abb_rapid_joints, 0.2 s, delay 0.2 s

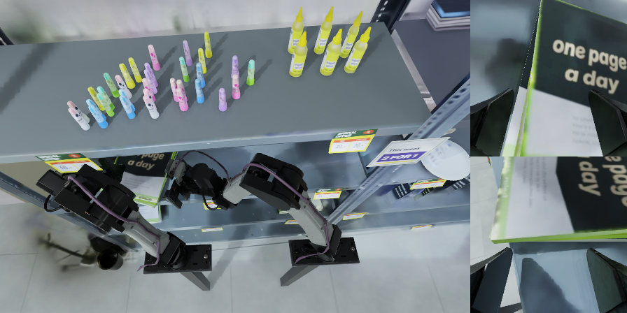R joints 61 128 60 53 -11 -3, 240 270 32, 29 93 -25, 96 -30 0, 87. L joints 61 104 52 -1 65 33, 303 468 72, 91 -23 -34, -13 -95 29, 87. Camera -171 49 931, 50 -1 -87, -5 -100 -1
T_ROB_R: MoveAbsJ [61.3,128.0,60.1,53.2,-11.3,-2.9], vmax, fine, tool0;
T_ROB_R: g_MoveTo 87.0;
T_ROB_L: MoveAbsJ [60.6,104.4,52.1,-0.9,65.2,32.8], vmax, fine, tool0;
T_ROB_L: g_MoveTo 87.0;

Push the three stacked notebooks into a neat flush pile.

T_ROB_R: MoveAbsJ [62.1,129.0,61.6,53.3,-9.0,-2.1], vmax, fine, tool0;
T_ROB_L: MoveAbsJ [64.9,102.7,51.7,-9.0,67.0,42.6], vmax, fine, tool0;
